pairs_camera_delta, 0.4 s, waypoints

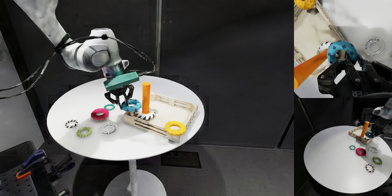R -110 36 782, 17 83 53, -91 33 -24, 29. Camera 520, 0 -88 -48

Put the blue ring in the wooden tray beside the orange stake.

position x=+3 y=+8 z=+5 rotation rx=+0.5 ry=-0.3 rz=+0.4 grip=-29
